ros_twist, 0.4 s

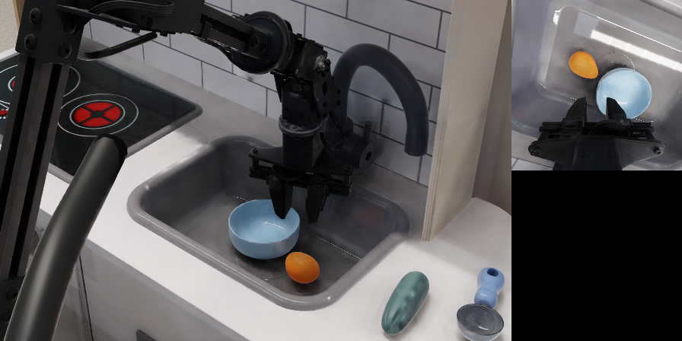R 364 40 51, 2 -1 -100, -36 93 -1, 25. Camera -147 -350 548, 62 54 -58, 66 -75 0

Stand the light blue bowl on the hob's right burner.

twist: {linear: {x: 0.003, y: 0.001, z: -0.039}, angular: {x: 0.00, y: 0.00, z: 0.00}}
gripper: {position: 0.024}
